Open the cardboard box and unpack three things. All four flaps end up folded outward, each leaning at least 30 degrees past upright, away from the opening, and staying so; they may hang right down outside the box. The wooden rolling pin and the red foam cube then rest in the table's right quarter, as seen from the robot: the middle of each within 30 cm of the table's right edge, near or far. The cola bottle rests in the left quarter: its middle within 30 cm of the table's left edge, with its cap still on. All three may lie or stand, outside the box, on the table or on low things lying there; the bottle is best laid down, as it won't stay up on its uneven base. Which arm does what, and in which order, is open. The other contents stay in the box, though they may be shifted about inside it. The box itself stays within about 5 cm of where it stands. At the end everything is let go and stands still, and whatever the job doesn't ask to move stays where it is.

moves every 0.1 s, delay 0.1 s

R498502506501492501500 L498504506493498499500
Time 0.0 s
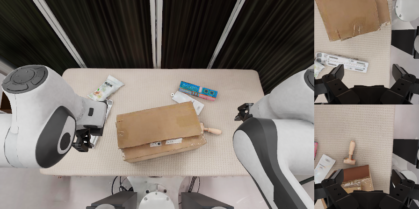C566 R568645282503600500500500400085e564559164 L442646283500600496496496400085e439557171

R496504512503485502500 L496508512486496499500
R495506516503482503500 L494510519481495498500
R495506515503482502500 L495509521482495499500
R495504515503482502500 L496506516483495498500
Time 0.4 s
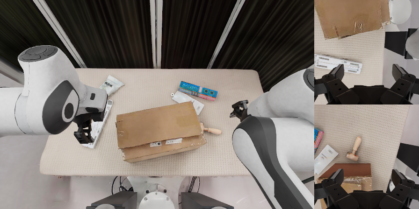C566 R566647288499600505528505404085e567557167 L440651289503596471503471404085e439552193

R495504515503482502500 L496506516483495498500
R495505515503482503500 L495508517482494498500
R495505515503482503500 L495508518482494499500
R494504515503482503500 L496507518483495498500
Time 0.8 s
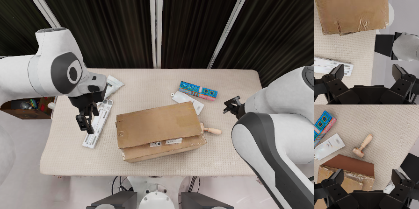C566 R564648293495600508549510413085e570556172 L438654294507587451509450414085e439553215

R494504515503482503500 L496506517483495498500
R494505515503482503500 L495507516483495498500
R495506514503482503500 L495508517483495499500
R494505512503482504500 L498503511490497499500
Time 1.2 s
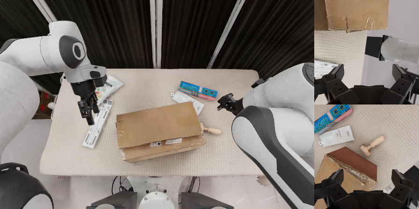C566 R562650298489599510570515430085e573555177 L436658300513572432514431429085e438558235

R494504511503483506500 L500499505
R494505508503483507500 L501496499
R494505507504483507500 L501498498
R493506504504484508500 L501502500
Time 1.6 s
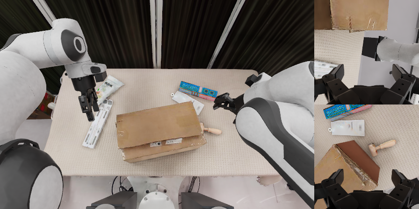C566 R559652302476596511585526454085e578554181 L436657301514570430514429431085e437561241

R493505502503484510500
R494506499502484511500
R494506498502485512500
R493505496502486512500
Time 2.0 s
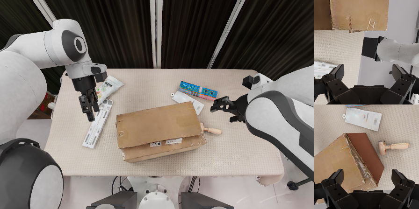C566 R557654301461592508588539473085e582554184 L436658301514570430514429431085e437561241

R493505494502487513500
R494504492501487514500
R494505491501487515500
R494505490501487514500
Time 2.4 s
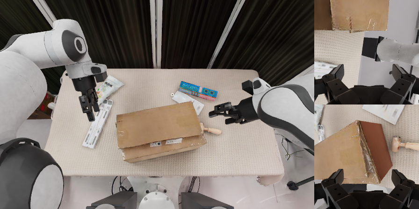C566 R554656297443582501582557491085e586555188 L436658301514570430514429431085e437561241

R494505490501488514500
R494505490501488514500
R495505490501488515500
R491509491500490512500
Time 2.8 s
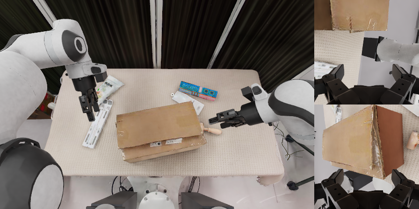C566 R551658292428569491569572506085e587554194 L436658301514570430514429431085e437561241

R488511494500492509500
R487512496501494506500
R494506498501497503500
R497504499
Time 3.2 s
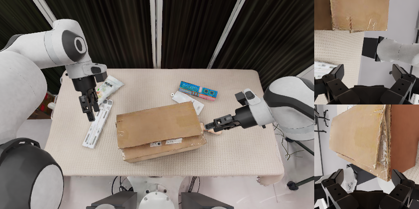C566 R547662290423562485561578512085e585554201 L436658301514570430514429431085e437561241

R495504499
R493507499
R493507500
R495506500
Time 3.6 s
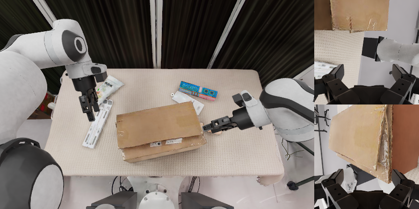C566 R545664289423562485561579512085e585554202 L436658301514570430514429431085e437561241

R495505500
R495506500
R497504500
R499502500
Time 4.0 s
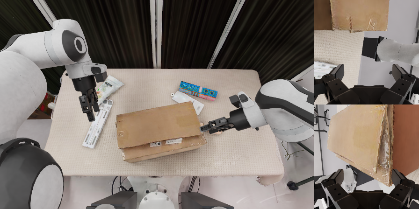C566 R543666289423562485561579512085e584553203 L436658301514570430514429431085e437561241

R500500501
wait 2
R490500501
R481500500
R475501498
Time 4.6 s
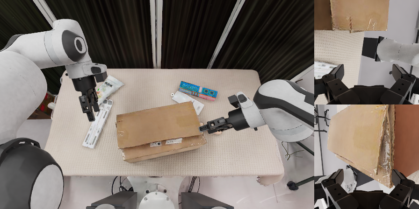C566 R540666289423562485561579512085e584553203 L436658301514570430514429431085e437561241

R477501497
R482490499
R483480501
R488471509
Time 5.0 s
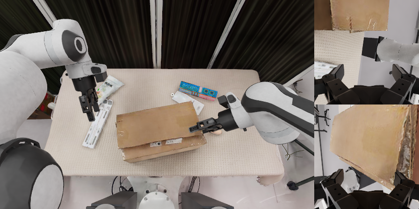C566 R531662289423562485561579512085e585554202 L436658301514570430514429431085e437561241

R494470515
R497471518
R496474520
R495478522
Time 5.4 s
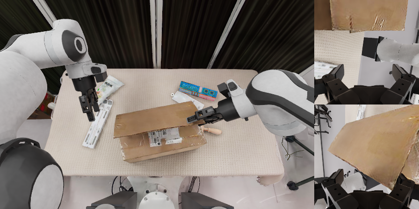C566 R529649297423562486561579512085e584554201 L436658301514570430514429431085e437561241

R494481527
R493482529
R494486531
R493488532
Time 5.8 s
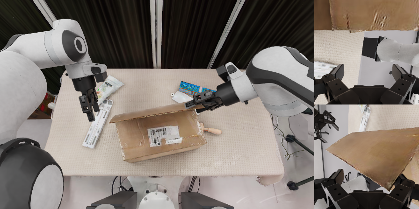C566 R526642309423562485561578512085e577553209 L436658301514570430514429431085e437561241

R493492533
R493494534
R494498534
R494499535
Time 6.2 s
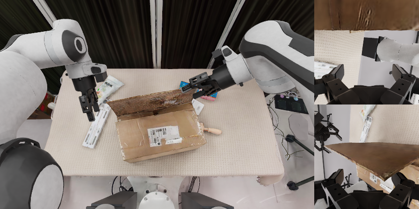C566 R524640321423562485561578512085e566554220 L436658301514570430514429431085e437561241

R505500530
R517499526
R530500516 L513501501
R533501510500499499500 L527503503
